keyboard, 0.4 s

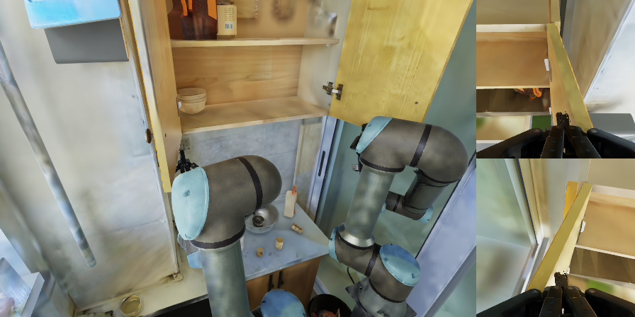R 490 326 836, -6 -81 58, -100 0 -10, 1. L -168 326 611, -21 -81 55, -94 0 -35, 0. Camera 1055, 0 49 87, 100 0 0

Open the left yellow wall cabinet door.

R> a10 f6 s3 x1 L> d9 f6 w4 k1 l1 x1
